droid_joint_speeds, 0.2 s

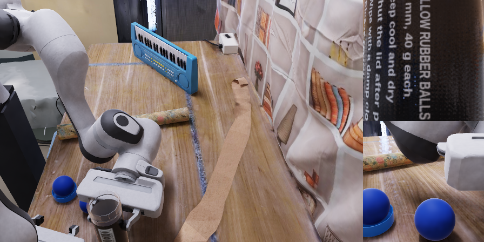R joints -22 27 -14 -135 70 105 -118, 411 -366 87, 31 84 -45, 94 -35 -1, 76. L joints -24 76 -27 -55 -73 120 -8, 536 -380 112, -32 -94 -9, 95 -32 -1, 66. Camera 664 -760 707, 6 76 -64, 100 -8 0

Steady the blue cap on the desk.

[0.00, 0.01, 0.00, 0.01, 0.00, 0.02, -0.02, 0.00, -0.01, 0.01, 0.00, 0.02, 0.01, 0.00, -0.01, 0.23]
